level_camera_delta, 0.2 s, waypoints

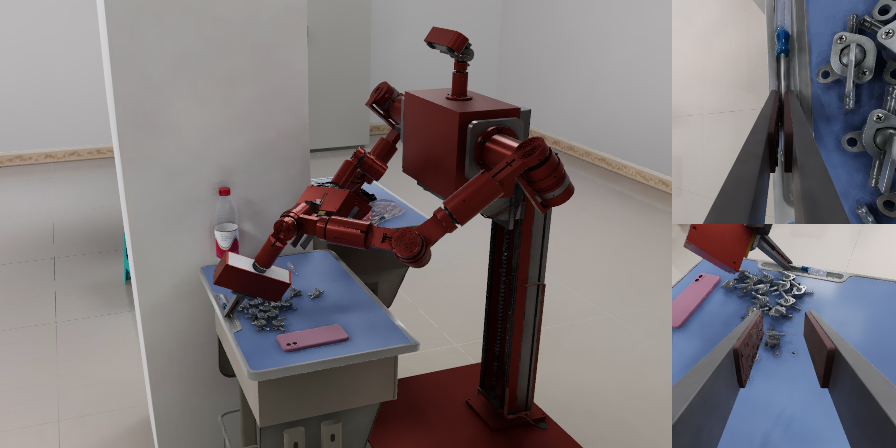R -93 708 1797, -50 60 -62, -69 15 70, 30. L -256 815 1618, -49 82 31, 87 42 26, 2. Camera 830, 0 34 94, 100 0 0

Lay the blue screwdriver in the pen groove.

R500504501501500499501 L498498498499499499498
